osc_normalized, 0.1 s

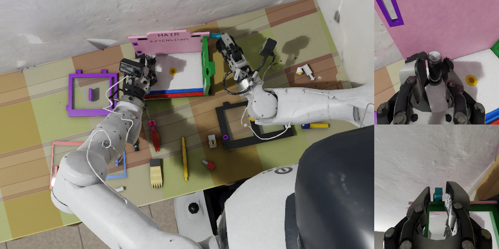R 529 -19 141, 98 21 0, 0 0 -100, 24. L 535 225 78, 83 -50 -25, -51 -86 3, 21. Camera 209 171 1185, 8 -1 -100, -25 -97 -1

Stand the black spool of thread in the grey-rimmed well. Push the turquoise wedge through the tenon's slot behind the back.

[0.003, 0.009, -0.035, 0.000, 0.000, 0.000, 0.60, 0.000, 0.000, 0.000, 0.000, 0.000, 0.000, 1.00]
